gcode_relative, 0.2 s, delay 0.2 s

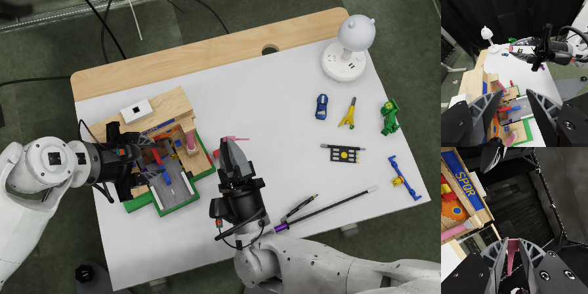R 395 -141 277, 94 5 33, -28 -43 86, 19. L 398 11 295, 8 -70 -71, -98 6 -17, 45. Camera 83 -37 1230, 31 -8 -95, -26 -96 0

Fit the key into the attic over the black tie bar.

T1 G91 G1 X0.0 Y0.0 Z0.0 A0.0 B0.0 C0.0 S0.0
T2 G91 G1 X1.8 Y-26.5 Z5.6 A-0.2 B-0.8 C-1.5 S45.2
